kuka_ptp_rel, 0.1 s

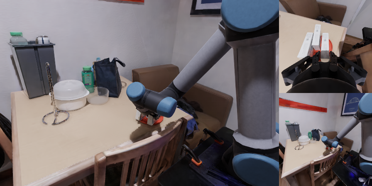R joints -165 -71 131 -153 -132 85, 435 89 59, 22 -63 -75, -95 -33 0, 39. Camera -61 643 526, 67 -61 -41, -65 -76 6

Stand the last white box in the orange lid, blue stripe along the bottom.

PTP_REL {A1 0.64, A2 -1.03, A3 -0.46, A4 2.11, A5 -0.02, A6 0.96}
GRIP(38.6)
